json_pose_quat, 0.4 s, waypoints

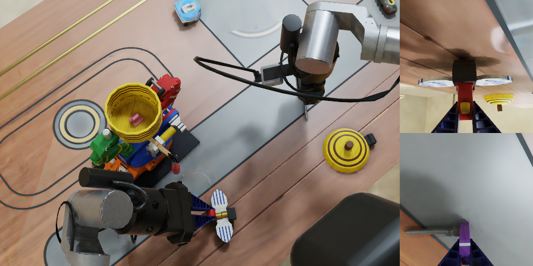R 399 -340 32, 2 -5 -100, 81 -58 5, 9. L 310 18 57, -35 -60 -72, 86 -50 0, 15. Camera 142 183 1201, 26 -21 -94, -63 -78 0
{"right": {"position": [0.399, -0.340, 0.032], "rotation": [0.030, 0.889, 0.457, -0.002], "gripper": 0.009}, "left": {"position": [0.310, 0.018, 0.057], "rotation": [0.187, 0.803, 0.461, -0.327], "gripper": 0.015}}

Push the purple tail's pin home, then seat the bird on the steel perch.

{"right": {"position": [0.390, -0.327, 0.068], "rotation": [0.028, 0.905, 0.423, -0.003], "gripper": 0.000}, "left": {"rotation": [0.186, 0.803, 0.462, -0.327], "gripper": 0.000}}
